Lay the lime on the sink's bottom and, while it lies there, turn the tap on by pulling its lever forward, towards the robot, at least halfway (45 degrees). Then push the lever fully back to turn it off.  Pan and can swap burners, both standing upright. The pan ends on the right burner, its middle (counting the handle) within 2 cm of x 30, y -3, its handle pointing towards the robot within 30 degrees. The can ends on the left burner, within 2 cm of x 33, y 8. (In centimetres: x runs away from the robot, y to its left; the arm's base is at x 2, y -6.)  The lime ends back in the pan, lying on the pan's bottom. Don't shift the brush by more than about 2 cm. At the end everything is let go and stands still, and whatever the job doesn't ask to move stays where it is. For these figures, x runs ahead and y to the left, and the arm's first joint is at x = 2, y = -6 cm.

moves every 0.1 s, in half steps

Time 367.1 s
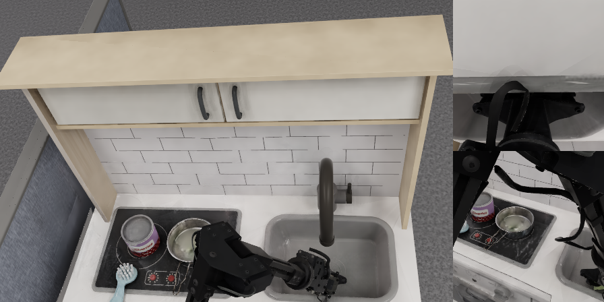C549 R509744369505589544401500512034

hold
hold
hold
hold
R498488493
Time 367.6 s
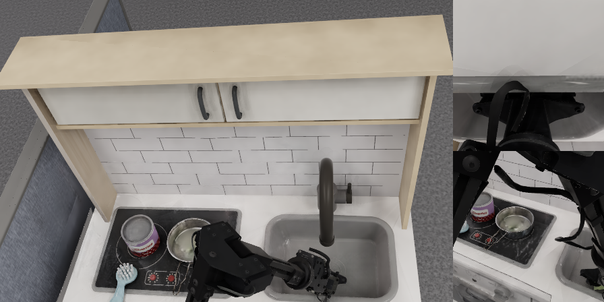C549 R509744369505589544401500511034

R498474489
R486442478
R474414470
R446404479
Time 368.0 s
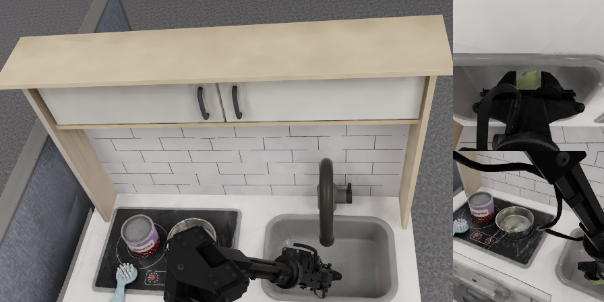C549 R505732366506590544401501512034

R422408492
R396432515
R379452539
R373470550
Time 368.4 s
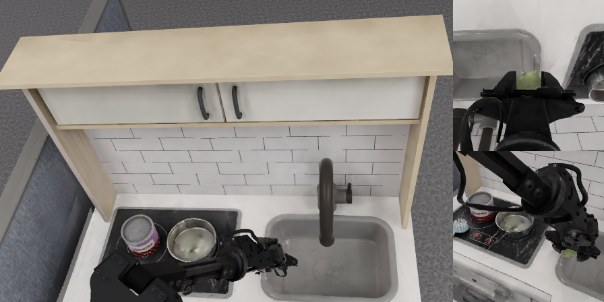C549 R485720370505590544401499514034

R376478553
R376482555
R376482555500494500490
R390486551500494500490
